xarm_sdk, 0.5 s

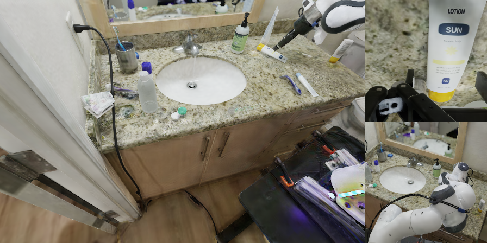R 615 -292 48, 43 14 -89, -32 95 0, 74. Camera 144 570 509, 51 -34 -79, -52 -86 3
arm.set_servo_cartesian([615.0, -292.4, 47.9, -179.8, 27.2, -161.3])
arm.set_gripper_position(715)

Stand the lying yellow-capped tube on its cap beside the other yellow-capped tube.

arm.set_servo_cartesian([630.5, -284.0, 23.5, -179.8, 30.6, -161.2])
